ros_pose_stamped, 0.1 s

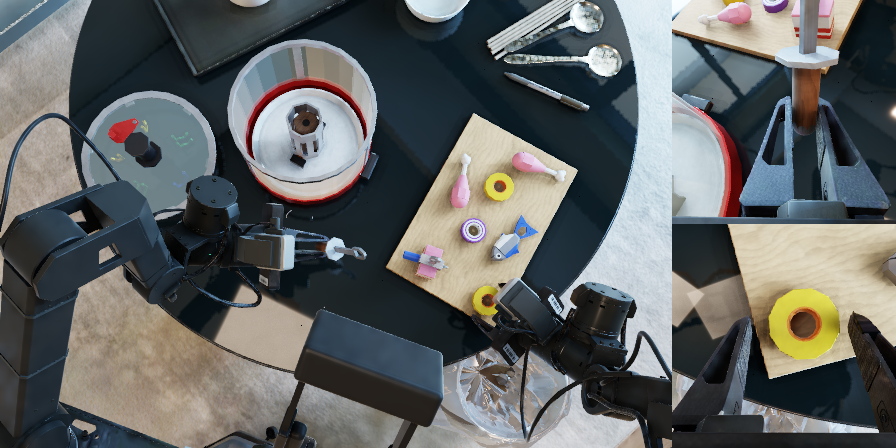R 349 -193 34, 27 59 -76, 91 -41 0, 59. L 333 76 103, 35 -85 -39, -93 -28 -22, 15. Camera 239 19 960, 15 6 -99, 34 -94 0
right_pose: {position: {x: 0.3485, y: -0.1933, z: 0.0336}, orientation: {x: -0.789, y: -0.508, z: -0.291, w: 0.187}}
right_gripper: {position: 0.0587}
left_pose: {position: {x: 0.3329, y: 0.0763, z: 0.1026}, orientation: {x: 0.631, y: -0.545, z: 0.492, w: 0.251}}
left_gripper: {position: 0.0149}

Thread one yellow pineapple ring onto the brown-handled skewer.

right_pose: {position: {x: 0.3504, y: -0.1893, z: 0.0253}, orientation: {x: -0.791, y: -0.509, z: -0.287, w: 0.184}}
right_gripper: {position: 0.0596}
left_pose: {position: {x: 0.3332, y: 0.0763, z: 0.1029}, orientation: {x: 0.631, y: -0.545, z: 0.492, w: 0.251}}
left_gripper: {position: 0.0000}
